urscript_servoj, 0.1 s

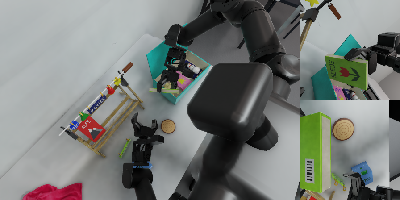R joints 82 -127 -37 -86 11 -51 6, 320 -200 189, -18 68 -71, 43 70 57, 91. L joints 9 25 -33 -93 -27 -32 -7, 329 -35 193, 50 -87 0, -67 -38 -64, 107. Camera 135 202 989, 26 -35 -90, -81 -58 0
servoj([1.4374, -2.2119, -0.6505, -1.4975, 0.2006, -0.8948, 0.0971]) # right
rq_move(37) # right
servoj([0.1560, 0.4401, -0.5745, -1.6293, -0.4786, -0.5532, -0.1267]) # left
rq_move(0) # left

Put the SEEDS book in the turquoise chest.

servoj([1.3176, -2.0384, -0.6159, -1.6924, 0.3903, -0.6998, 0.2420]) # right
rq_move(61) # right
servoj([0.1561, 0.4401, -0.5745, -1.6294, -0.4786, -0.5532, -0.1254]) # left
